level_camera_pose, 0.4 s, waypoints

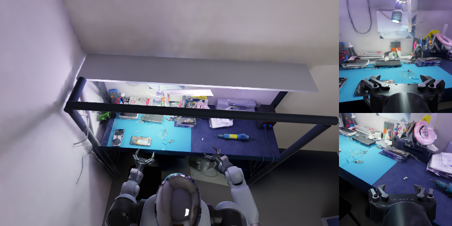R 276 1275 558, -33 53 78, 89 -10 45, 76. L -152 1234 536, 23 24 94, 97 0 -24, 102. Camera 1361, 0 83 56, 100 0 0
R569819389467553578589490545076 L462808384523524594597500476102

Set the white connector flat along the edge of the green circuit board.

R569824402456571554571490570054
